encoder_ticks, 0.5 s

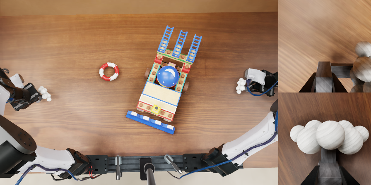R joints -42 128 94 -60 -11 -112, 315 -498 23, 6 18 -98, 94 -35 -1, 24. L joints 40 101 63 -40 1 3, 270 474 57, 18 10 -98, 60 -80 2, 16. Camera 61 29 780, 30 -1 -95, -2 -100 0
1567,3506,3116,1360,1926,770,24,2509,3199,2767,1592,2063,2087,16

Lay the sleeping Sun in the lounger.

1567,3506,3116,1360,1927,770,0,2510,3221,2724,1635,2043,2086,0
